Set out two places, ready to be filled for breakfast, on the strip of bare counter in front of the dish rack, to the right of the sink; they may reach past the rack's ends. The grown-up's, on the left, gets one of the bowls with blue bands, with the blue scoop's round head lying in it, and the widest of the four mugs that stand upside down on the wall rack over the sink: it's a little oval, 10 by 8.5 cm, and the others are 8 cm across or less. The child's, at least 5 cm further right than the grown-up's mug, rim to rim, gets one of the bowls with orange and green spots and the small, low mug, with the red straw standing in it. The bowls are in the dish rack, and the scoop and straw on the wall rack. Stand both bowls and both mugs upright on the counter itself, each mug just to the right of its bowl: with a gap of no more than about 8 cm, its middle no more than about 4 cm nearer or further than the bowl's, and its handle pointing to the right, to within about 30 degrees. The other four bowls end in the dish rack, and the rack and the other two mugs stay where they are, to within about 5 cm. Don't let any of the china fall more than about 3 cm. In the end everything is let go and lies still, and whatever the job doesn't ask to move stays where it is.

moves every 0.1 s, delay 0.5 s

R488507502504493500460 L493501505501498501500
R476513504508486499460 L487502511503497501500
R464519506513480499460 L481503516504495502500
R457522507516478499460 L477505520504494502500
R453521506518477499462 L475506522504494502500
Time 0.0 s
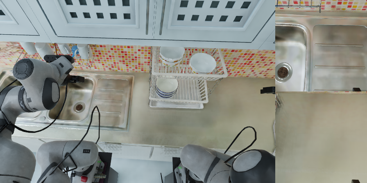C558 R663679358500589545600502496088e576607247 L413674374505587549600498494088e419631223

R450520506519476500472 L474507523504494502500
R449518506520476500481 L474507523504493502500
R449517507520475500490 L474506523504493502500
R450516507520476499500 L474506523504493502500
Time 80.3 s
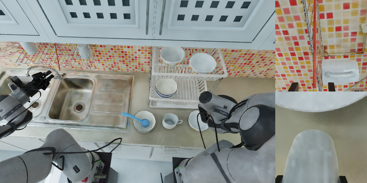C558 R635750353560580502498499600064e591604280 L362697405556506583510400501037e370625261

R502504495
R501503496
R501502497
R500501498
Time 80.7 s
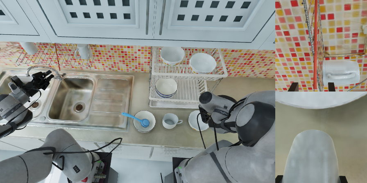C558 R636750352560580502498499600064e590604282 L362697405555507583510401502037e370624262

hold
hold
L500498500
L500498500
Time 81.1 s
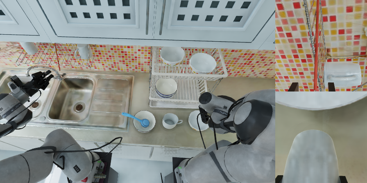C558 R637751351561579501499499600064e589604283 L362697405554510584511401505037e372622263

R499511501500500497490 L506499511
R500522502500500493490 L513500521
R501527502500500491490 L519502531
R504527503499499490490 L522503538
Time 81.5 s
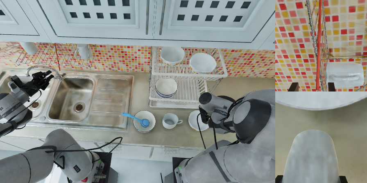C558 R637752351561579501500499600064e589604284 L362697405554511584512401506037e373621264

R506524504498498491490 L519503534
R506521504498497493490 L513501529503501502500
R505514504499497495490 L506500523504500502500
R504508503499497496490 L502499520504500501500
R503504502499498498490 L498500515504499501500
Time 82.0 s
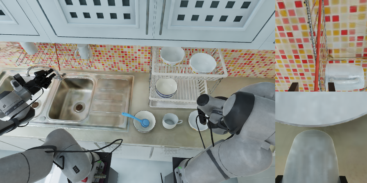C558 R635756351562579500502498600064e583605293 L365697410554511584510401507037e372621266

R502502502 L496500511503499501500
R500501502500498499525 L495500508503499501500
R500500501500498499525 L494500507503500501500e488511499
R495489500500498499525 L495500507503500501463e488511499
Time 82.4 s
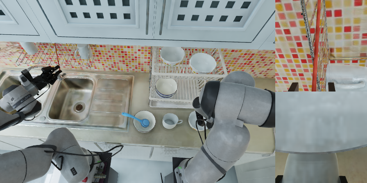C558 R636762351566575499502499600064e572609307 L372698417555512583511401507037e370622270

R490478499500499499518 L495500507503500501463
R489477499500499500510 L497500505503500501467
R484475495 L498500503502500500476
R483476489499501503500 L499500501501501500485
